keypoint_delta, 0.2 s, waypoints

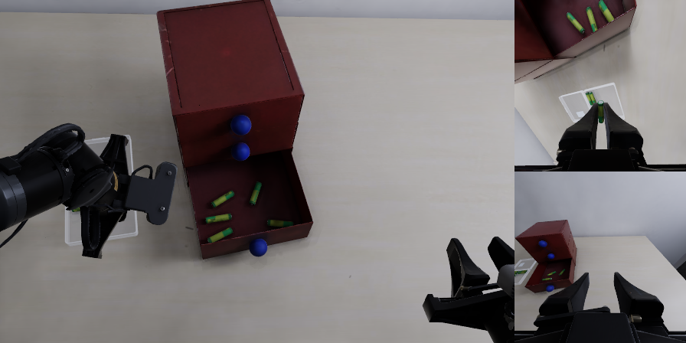R 271 478 153, -5 41 91, 100 2 5, 41. L -170 627 263, -3 97 24, -14 23 -96, 9. Camera 722, 5 89 46, 100 -5 0

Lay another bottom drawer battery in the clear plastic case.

R500500500495500500504500500 L447524509502497507488501489
